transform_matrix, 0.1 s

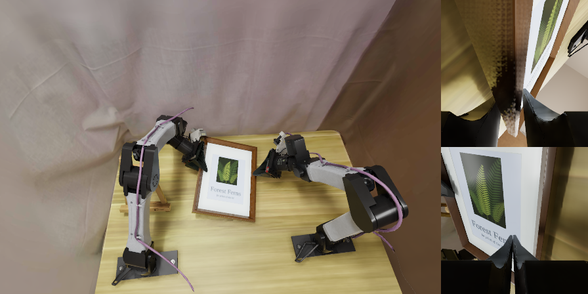R 282 -118 62, 38 69 -61, -14 -61 -78, 0. L 322 88 59, -33 -66 -68, -15 -67 73, 23. Camera -93 43 917, 51 -3 -86, -11 -99 -3
right matrix: 0.912 -0.143 0.384 0.282 -0.387 -0.607 0.694 -0.118 0.134 -0.782 -0.609 0.062; gripper: 0.000
left matrix: 0.932 -0.148 -0.330 0.322 -0.340 -0.672 -0.658 0.088 -0.124 0.726 -0.677 0.059; gripper: 0.023

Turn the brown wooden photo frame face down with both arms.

right matrix: 0.912 -0.147 0.384 0.282 -0.391 -0.600 0.698 -0.118 0.128 -0.787 -0.604 0.058
left matrix: 0.932 -0.155 -0.327 0.322 -0.340 -0.681 -0.648 0.090 -0.122 0.716 -0.688 0.053; gripper: 0.000
